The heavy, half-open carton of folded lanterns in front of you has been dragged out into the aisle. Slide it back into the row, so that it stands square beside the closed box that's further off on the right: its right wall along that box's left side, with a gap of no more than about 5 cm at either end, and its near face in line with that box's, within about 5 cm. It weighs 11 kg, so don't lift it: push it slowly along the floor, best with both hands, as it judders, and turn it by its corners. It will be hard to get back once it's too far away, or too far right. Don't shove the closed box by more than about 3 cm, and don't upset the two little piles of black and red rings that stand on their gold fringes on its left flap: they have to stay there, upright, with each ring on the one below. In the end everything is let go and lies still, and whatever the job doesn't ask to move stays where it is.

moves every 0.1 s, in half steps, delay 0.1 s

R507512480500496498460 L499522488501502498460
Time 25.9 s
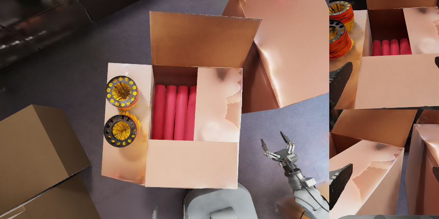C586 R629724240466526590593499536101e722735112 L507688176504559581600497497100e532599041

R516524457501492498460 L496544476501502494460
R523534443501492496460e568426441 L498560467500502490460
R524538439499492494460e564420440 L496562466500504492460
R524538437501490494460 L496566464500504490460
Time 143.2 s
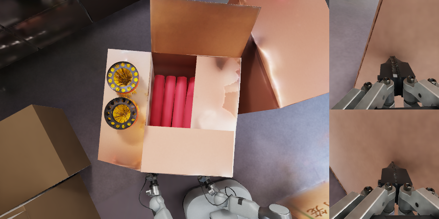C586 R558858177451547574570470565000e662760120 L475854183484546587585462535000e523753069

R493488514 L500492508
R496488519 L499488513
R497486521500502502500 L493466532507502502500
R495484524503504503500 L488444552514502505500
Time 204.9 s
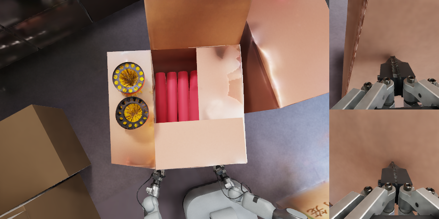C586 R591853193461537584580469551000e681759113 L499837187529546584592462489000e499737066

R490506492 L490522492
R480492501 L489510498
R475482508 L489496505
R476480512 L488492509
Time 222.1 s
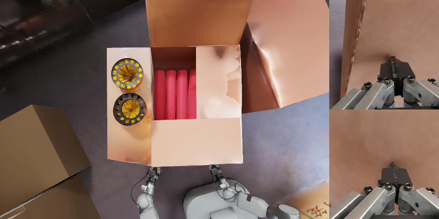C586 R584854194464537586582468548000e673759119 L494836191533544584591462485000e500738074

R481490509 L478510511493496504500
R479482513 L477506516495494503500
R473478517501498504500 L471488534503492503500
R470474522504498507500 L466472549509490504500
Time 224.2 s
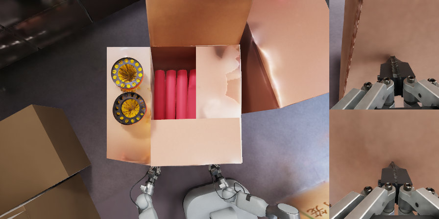C586 R583853194464537586582468548000e672759120 L493833192534542584591462483000e499737073

R500500500500500500500 L500500500
L500512492
L500512492
L500512492
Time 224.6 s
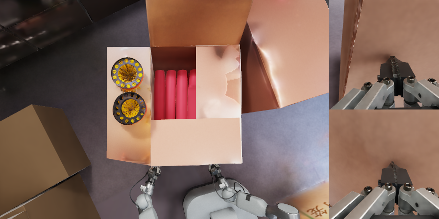C586 R583853194464537586582469548000e672759120 L493833192534541584591462482000e500738074

L500512492
L500512492
R500502490 L500510484
R499502480 L500508473
R500508484 L490538476488498503500
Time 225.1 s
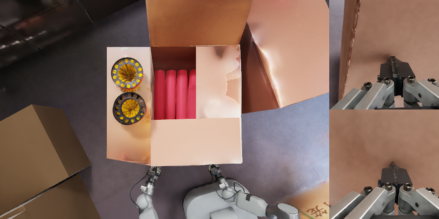C586 R583853194464537586582468547000e672759120 L494833191534541585590461482000e500738074

R499520488498496499500 L474568486481494507500
R500520492497496497500 L480558494485496506500
R494506499 L489524498492498502500
R486496503 L488502501
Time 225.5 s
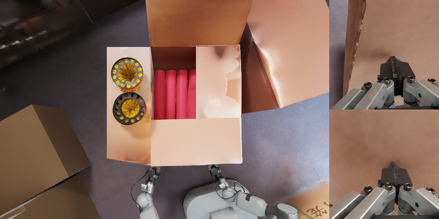C586 R583855194464537586581467548000e671759120 L492841191531548582592462487000e501739076

R482488504 L488494503
R480484509 L487492505
R477478514501498504500 L484480518502498501500
R474474519504498507500 L478464536509496502500
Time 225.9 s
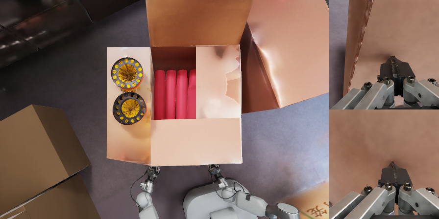C586 R583854194465539585581467549000e672759121 L491840192531549581592462488000e500738077

R467466524504498509500 L473448550515496503500
R460460530507498511500 L468432563517494502500
R456460533506500509500 L460424575519494502500
R451460534506502509500 L453416587521494503500
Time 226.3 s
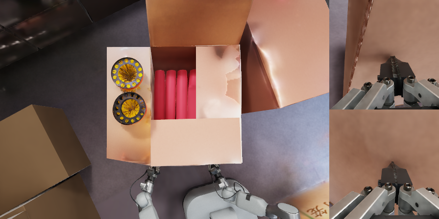C586 R582854194464539585581468549000e671759121 L491840192532549581591462487000e500738078

R455460533506500509500 L456418584521494503500
R500500500500500500500 L500500500500500500500
R500500500500500500500 L500500500
R497496503
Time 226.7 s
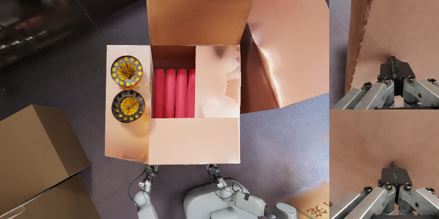C586 R580853195464538585582468549000e670759121 L488838194531548582592463487000e500738079

R497496503
R497496503
R497498503
R497500495 L500506492
R495502489 L499512486
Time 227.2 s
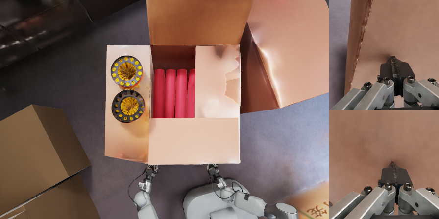C586 R580853195464538585582468548000e670759121 L488838194531547582592463487000e500739079

R494504485 L498514482
R496508482 L495518479
R497512478 L494518477
R498514476 L496520476
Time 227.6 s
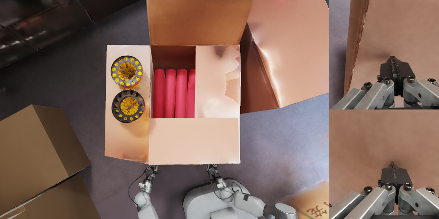C586 R579853194464537586582469548000e669759120 L488839192531546583592463486000e501739080

R496512474 L494518477
R497512478 L495516481
R498510482 L494512485
R499508486 L497510486
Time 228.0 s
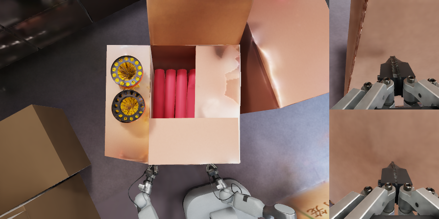C586 R579854192464537586582469548000e668760119 L488841191531547583592463486000e502740080

R499506486 L495510489
R499506486 L495510489
R499506486 L495508489
R500506490 L498506492
R499502496 L499504494
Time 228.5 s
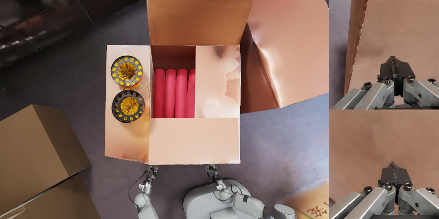C586 R579854191464537586582469548000e668760119 L488842190531547583592463487000e502740080

L497502497
hold
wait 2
R514498509 L500476510
R529496520 L499452523
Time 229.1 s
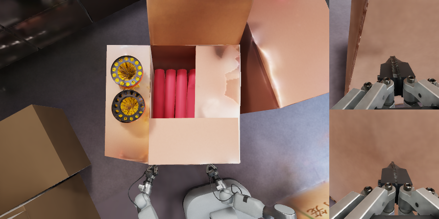C586 R579854191463538585581469549000e669760119 L487841189531549582592463488000e501739079

R522492524 L500452527502502500500
R500484525500504500500 L504470524501504498500
R482478521 L500484518
R482478521 L494482520
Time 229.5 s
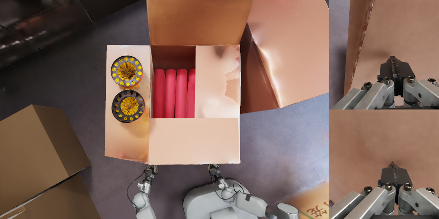C586 R581853194464538585582468548000e672759121 L487834194532548582591462486000e498736076

R486480520503502503500 L492472527504500501500
R488482519505502505500 L489458542513498501500
R484474527505502505500 L484442555517496502500
R479468534506502507500 L479426569519494502500
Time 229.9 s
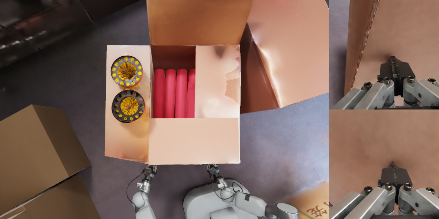C586 R580852195465538586582468548000e671759121 L487834194533549581591462486000e498736077

R473468533506502507500 L473418578521496501500
R467468533506502507500 L468410590523496501500
R467468533506502507500 L468412588523494501500
R471468534506500507500 L471412585523494501500
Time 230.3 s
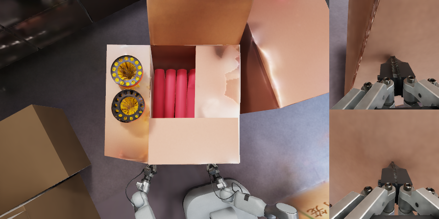C586 R579851195465538586583469547000e670759121 L486834194533549580591463485000e497736078

R500500500500500500500 L500500500500500500500
R500500500 L500500500500500500500
R496494509 L498490511
R499496506 L498490509
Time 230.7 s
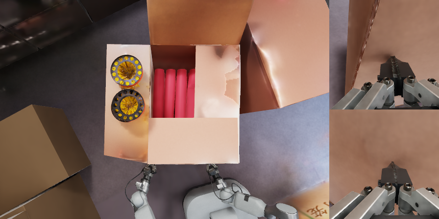C586 R579852194465538586582469547000e670759121 L486834194534549580591463485000e497736079

R499496504 L498492509
R499496504 L498492509
R499498504 L498492509
L498492509
L498492509
L498492509
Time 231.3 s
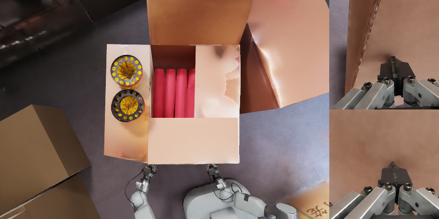C586 R579851194465538586583469547000e670759120 L486834194534549580591463484000e498736079

L500492508
R501504494 L498498500
R499506486 L499504494
R498508482 L498508490
R497508480 L499512486
R498508484 L500516482
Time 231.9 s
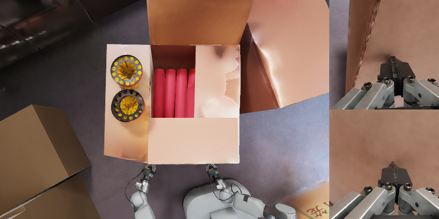C586 R579852193466537586583469547000e669760120 L485834194533547582592463484000e498736079

R498508484 L503518479
R498506482 L505522476
R498506484 L505520478
R497504488 L504516483
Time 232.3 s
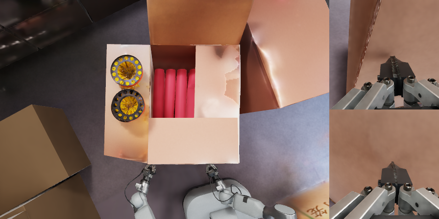C586 R579853191466537586583469547000e668760119 L485835193533547582592463484000e498737079

R499502494 L505514486
R499502494 L505512486
R499502494 L505512486
R499502496 L504508491
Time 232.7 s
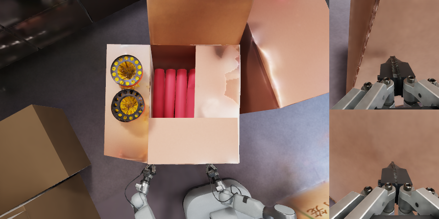C586 R579853190465537586583469547000e668760118 L485836192533548581592463484000e499737079

L503506495
L501504496
L501504498
hold
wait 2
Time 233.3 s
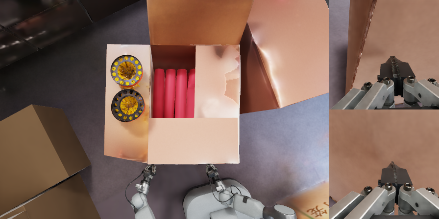C586 R578853190465538586583469547000e669760119 L485837191533548581592463484000e499737079

hold
R511502514 L504496507
R521502528 L510492514
R518496533 L507486519
R501486529 L497484515502498500500
R486480520 L492482516
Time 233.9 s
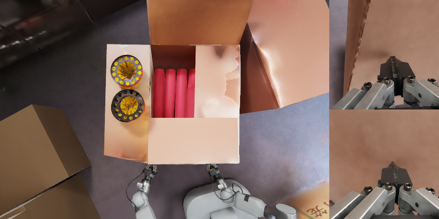C586 R581854193465538586582469547000e670759120 L487836193534548581591462485000e499737079

R489480521 L492480516
R493482522502502501500 L488468528506498501500
R494484520505502503500 L483454541513496501500
R490478525505502505500 L478440555516496500500
